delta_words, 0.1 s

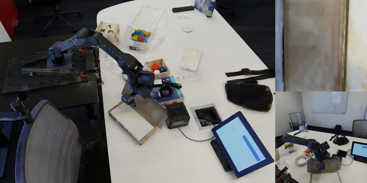R 22 907 656, 23 97 -11, -72 8 -69, 86. Camera 1045, 1 79 62, 100 -1 0

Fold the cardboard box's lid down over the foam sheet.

R left 22 up 11 near 22 ccw 1
